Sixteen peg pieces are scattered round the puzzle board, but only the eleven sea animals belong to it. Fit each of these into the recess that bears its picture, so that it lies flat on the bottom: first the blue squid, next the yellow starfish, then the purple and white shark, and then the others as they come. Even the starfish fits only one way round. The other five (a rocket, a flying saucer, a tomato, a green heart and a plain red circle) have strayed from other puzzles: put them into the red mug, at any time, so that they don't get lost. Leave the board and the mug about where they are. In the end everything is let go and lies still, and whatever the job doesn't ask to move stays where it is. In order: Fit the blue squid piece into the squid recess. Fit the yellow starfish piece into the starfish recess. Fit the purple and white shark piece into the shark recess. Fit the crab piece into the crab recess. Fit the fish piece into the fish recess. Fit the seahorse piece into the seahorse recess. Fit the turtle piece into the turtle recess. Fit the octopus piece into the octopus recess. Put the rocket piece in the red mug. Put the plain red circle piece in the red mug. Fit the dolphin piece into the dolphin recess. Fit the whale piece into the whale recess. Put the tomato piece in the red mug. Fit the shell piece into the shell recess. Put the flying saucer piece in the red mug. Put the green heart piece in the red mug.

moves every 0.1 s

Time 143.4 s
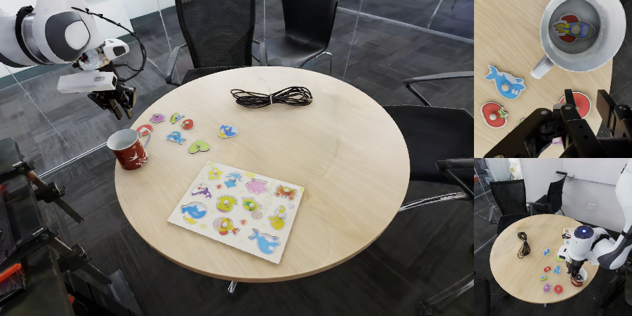C547 R404619410501600501400501507030e388462345

R496556575499521502500
R498566556499515502500
R501569538498511501500
R504555521498506500500
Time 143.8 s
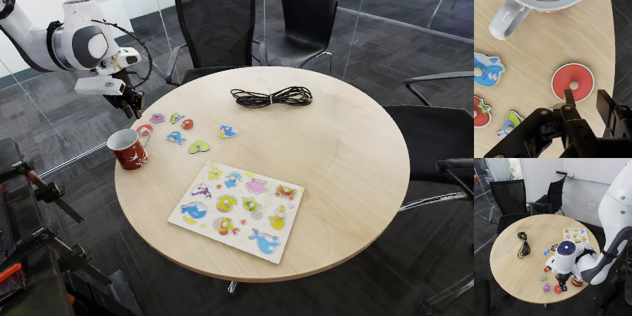C547 R402634425500600501402500522030e387478354

R505538512499504500500
R504520509
R503508508
R502502506
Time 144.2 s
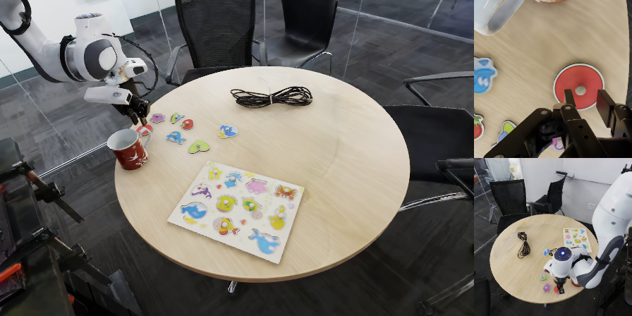C547 R403641427500600500403500523030e387485357

R501501504
R500502502
R499502501
R499503500
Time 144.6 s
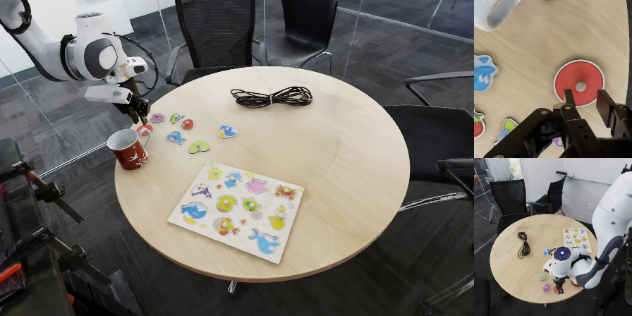C547 R403640427500600501403500525030e387485357

R499503500
R500502500
hold
hold
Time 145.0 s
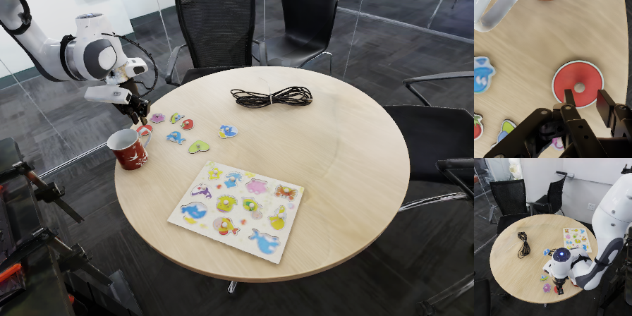C547 R403641427500600500403500525030e386486358

hold
hold
hold
hold
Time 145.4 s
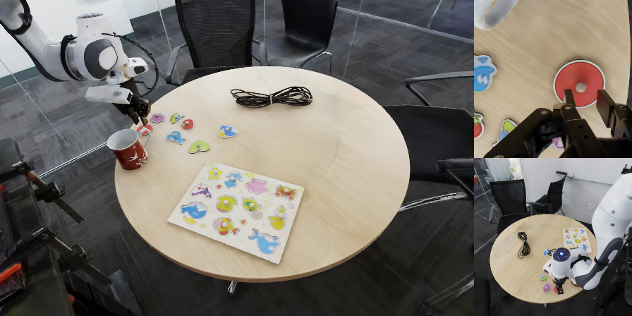C547 R403641427500600500403500524030e386486358

hold
R500504499
R500508499
R500512500
R501515501
